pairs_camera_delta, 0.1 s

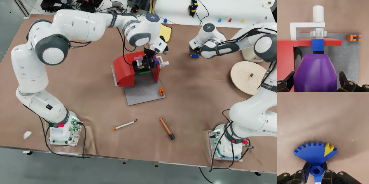R 467 -330 1386, 8 21 98, -94 -30 14, 26. L 65 -188 1093, -1 46 89, 24 86 -44, 84. Camera 1110, 1 -44 -90

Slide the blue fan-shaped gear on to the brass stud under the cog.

R: position x=+1 y=-12 z=-34 rotation rx=+0.0 ry=+0.2 rz=+0.5 grip=-26 | L: position x=+4 y=-10 z=-12 rotation rx=+0.3 ry=+0.4 rz=-0.3 grip=+1
